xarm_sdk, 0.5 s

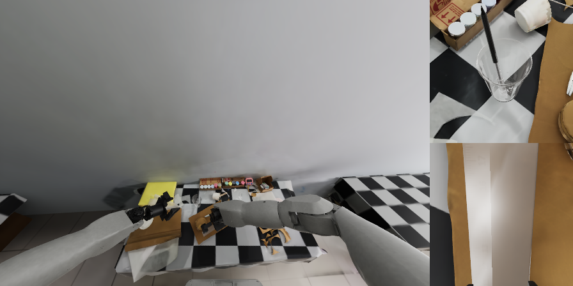R 419 44 49, 0 2 -100, 87 49 2, 27. L 474 299 229, 54 -61 -58, -75 -66 -1, 79. Base. Camera 156 60 973, 77 0 -64, 0 -100 0
right.set_servo_cartesian([418.7, 43.6, 49.4, 179.1, -1.0, 119.4])
right.set_gripper_position(259)
left.set_servo_cartesian([473.7, 298.8, 229.0, -179.3, -54.3, -49.2])
left.set_gripper_position(746)
base.move(0.0, 0.0, 0.0)

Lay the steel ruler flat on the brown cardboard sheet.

right.set_servo_cartesian([419.7, 44.3, 34.2, 178.9, -0.3, 119.3])
right.set_gripper_position(0)
left.set_servo_cartesian([473.7, 298.9, 229.0, -179.4, -54.3, -49.1])
left.set_gripper_position(754)
